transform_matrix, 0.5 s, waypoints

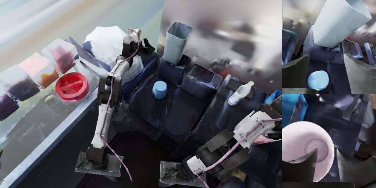R 171 -565 472, -14 -81 -57, -97 22 -7, 40. L 681 30 402, 79 -60 -15, -46 -73 51, 73. Camera -124 14 1181, 51 3 -86, 11 -99 2
right matrix: -0.179 -0.973 -0.143 0.171 -0.545 0.219 -0.809 -0.565 0.819 -0.067 -0.570 0.472; gripper: 0.040
left matrix: 0.417 -0.457 0.786 0.681 0.331 -0.729 -0.599 0.030 0.847 0.510 -0.152 0.402; gripper: 0.073

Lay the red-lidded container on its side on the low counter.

right matrix: -0.184 -0.972 -0.144 0.159 -0.548 0.223 -0.806 -0.571 0.816 -0.070 -0.574 0.430
left matrix: 0.430 -0.451 0.782 0.681 0.339 -0.722 -0.603 0.030 0.837 0.525 -0.157 0.397
